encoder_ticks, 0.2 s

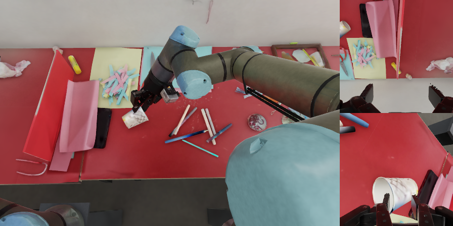R joints 105 -74 114 -122 -57 -16, 389 76 81, -28 50 -82, -40 72 57, 38. L joints 73 -126 113 -103 -83 -14, 372 380 406, 45 1 -89, 1 100 1, 87. Camera 70 -22 754, 41 -1 -91, -2 -100 1
3243,1210,3346,664,1400,1863,38,2875,614,3328,879,1109,1890,87

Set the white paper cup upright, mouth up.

3254,1224,3354,636,1403,1876,38,2875,614,3328,879,1109,1890,87
